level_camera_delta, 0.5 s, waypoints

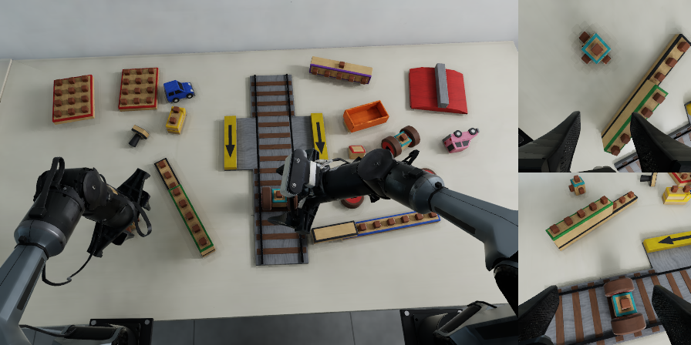R 37 704 289, -70 70 13, 17 -1 99, 100. L -240 703 239, 9 99 14, 46 -16 87, 55. Camera 827, 0 90 43, 100 0 0

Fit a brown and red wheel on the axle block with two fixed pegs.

L462515501483451451501
